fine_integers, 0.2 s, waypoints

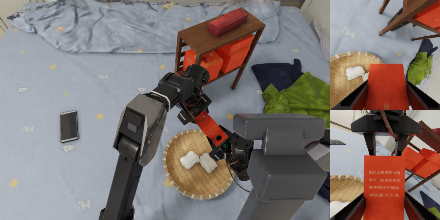R 317 -11 212, 86 23 -46, 46 -75 47, 49. L 380 34 222, 13 -45 -88, 47 -76 46, 49. Camera 0 194 876, 53 -4 -85, -4 -100 2
31743,-1108,21200,23436,10326,15384,4867,38044,3405,22204,25633,6831,81,4922

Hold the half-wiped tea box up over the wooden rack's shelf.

31749,-1100,21255,23441,10377,15386,487,38035,3207,22204,25472,6880,34,7130
